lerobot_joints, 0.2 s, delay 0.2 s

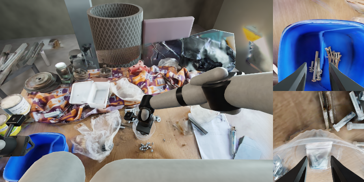R joints -54 -6 -103 -51 62 44 -6, 423 20 23, 3 4 -100, 94 -35 1, 36. L joints 46 46 61 -132 15 73 -53, 286 500 146, 38 1 -93, 2 -100 0, 34. Torso joints 707. Base. Camera 65 60 691, 70 0 -71, 0 -100 0
{"right_j1.pos": -53.5, "right_j2.pos": -5.5, "right_j3.pos": -102.5, "right_j4.pos": -51.3, "right_j5.pos": 62.2, "right_j6.pos": 43.9, "right_j7.pos": -6.4, "right_grip.pos": 40, "left_j1.pos": 46.1, "left_j2.pos": 46.0, "left_j3.pos": 60.8, "left_j4.pos": -131.7, "left_j5.pos": 14.8, "left_j6.pos": 72.8, "left_j7.pos": -53.0, "left_grip.pos": 38, "t1.pos": 707.2, "forward.pos": 0.0, "left.pos": 0.0, "turn_left.pos": 0.0}

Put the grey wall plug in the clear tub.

{"right_j1.pos": -55.4, "right_j2.pos": -4.9, "right_j3.pos": -102.5, "right_j4.pos": -54.3, "right_j5.pos": 63.2, "right_j6.pos": 44.1, "right_j7.pos": -6.6, "right_grip.pos": 48, "left_j1.pos": 40.3, "left_j2.pos": 46.8, "left_j3.pos": 52.2, "left_j4.pos": -132.9, "left_j5.pos": 11.7, "left_j6.pos": 73.4, "left_j7.pos": -51.8, "left_grip.pos": 23, "t1.pos": 707.2, "forward.pos": 0.0, "left.pos": 0.0, "turn_left.pos": 0.0}
